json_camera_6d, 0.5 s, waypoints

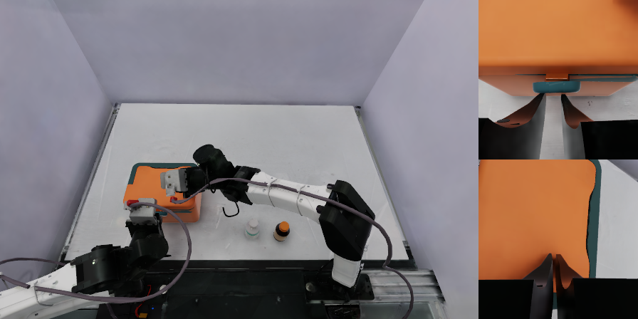R -182 63 759, -89 9 46, -10 -99 1, 0. L -244 174 734, -2 -58 82, 100 1 3, 15. Camera 839, 2 -56 -83
{"right": {"position": [-0.182, 0.063, 0.759], "rotation": [-0.454, 0.038, -0.890, -0.101, -0.995, 0.009], "gripper": 0.000}, "left": {"position": [-0.244, 0.174, 0.734], "rotation": [0.030, -0.817, -0.576, 0.999, 0.014, 0.033], "gripper": 0.015}}

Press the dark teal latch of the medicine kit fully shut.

{"right": {"position": [-0.175, 0.080, 0.772], "rotation": [-0.499, 0.011, -0.867, -0.132, -0.989, 0.064], "gripper": 0.000}, "left": {"position": [-0.239, 0.164, 0.737], "rotation": [0.017, -0.811, -0.585, 1.000, 0.009, 0.016], "gripper": 0.014}}
